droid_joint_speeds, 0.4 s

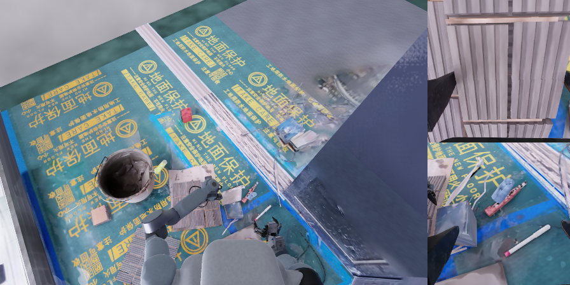R joints -115 71 28 122 13 -15 2, 288 -206 222, 78 14 -61, 16 -99 -2, 101. L joints 26 -72 41 -61 -119 32 -62, 430 84 27, -1 1 -100, 17 -99 -2, 98. Camera 57 42 1520, 48 2 -88, 0 -100 -2

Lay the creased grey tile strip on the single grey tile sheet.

[0.00, 0.00, 0.00, 0.00, 0.00, 0.00, 0.00, 0.00, -0.13, 0.18, 0.06, -0.41, -0.33, -0.11, -0.30, 0.45]
